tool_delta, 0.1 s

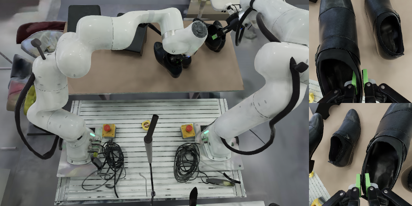R 377 805 783, -59 80 8, 62 39 68, 5. L 153 832 630, -9 95 30, 90 -5 43, 7. Camera 986, 2 92 40, 100 -2 0

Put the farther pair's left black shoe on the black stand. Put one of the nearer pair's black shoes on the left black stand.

R501499499500500500495 L502501498500500500493
